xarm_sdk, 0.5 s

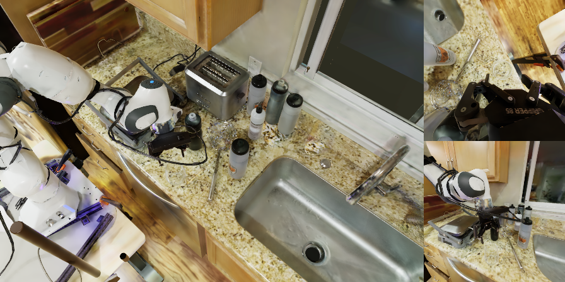R 385 -236 391, -13 -23 -97, -86 50 0, 84. Camera 55 -740 1436, 40 36 -84, 66 -75 -1
arm.set_servo_cartesian([384.5, -235.5, 391.0, 180.0, -15.1, -120.1])
arm.set_gripper_position(844)

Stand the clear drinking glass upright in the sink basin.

arm.set_servo_cartesian([380.5, -240.3, 359.7, 179.7, -15.1, -120.3])
arm.set_gripper_position(849)
